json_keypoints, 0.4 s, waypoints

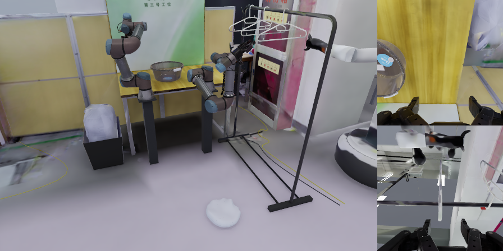R -512 -452 1276, -2 -82 57, 100 -3 0, 58. L 379 360 1165, 46 -1 -89, 1 100 -1, 88. Camera -2193 572 1614, 84 -26 -47, -31 -95 -2
{"right": {"points": [-508.9, -354.0, 1207.3, -550.6, -451.2, 1276.0, -473.0, -453.5, 1276.0]}, "left": {"points": [322.9, 361.4, 1271.6, 378.8, 413.8, 1164.7, 378.3, 306.3, 1165.8]}}

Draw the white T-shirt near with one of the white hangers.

{"right": {"points": [-515.6, -374.4, 1225.3, -556.5, -471.9, 1293.9, -479.3, -473.7, 1293.9]}}
